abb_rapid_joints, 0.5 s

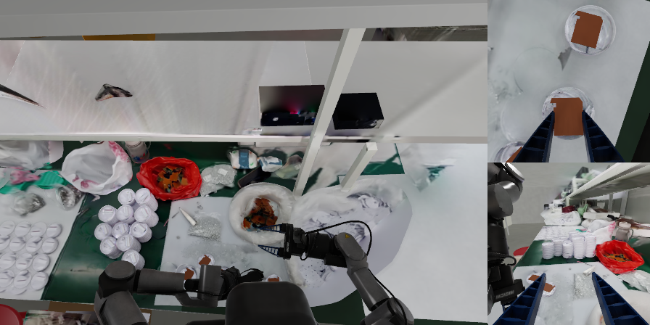R joints -19 -45 29 -78 34 -63 -23, 356 -58 204, 17 99 0, 99 -17 0, 57. L joints -51 46 -86 -122 -147 -54 -116, 219 14 35, 13 -40 -91, -95 -31 0, 31. Camera 72 7 1299, 47 0 -88, -3 -100 -1
T_ROB_R: MoveAbsJ [-19.1,-44.7,29.1,-77.7,34.2,-63.1,-22.9], vmax, fine, tool0;
T_ROB_R: g_MoveTo 56.6;
T_ROB_L: MoveAbsJ [-51.2,45.8,-85.7,-122.0,-146.6,-54.0,-115.7], vmax, fine, tool0;
T_ROB_L: g_MoveTo 31.1;

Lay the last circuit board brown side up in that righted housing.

T_ROB_R: g_MoveTo 56.9;
T_ROB_L: MoveAbsJ [-50.2,45.0,-86.3,-120.0,-147.7,-52.7,-115.2], vmax, fine, tool0;
T_ROB_L: g_MoveTo 20.3;
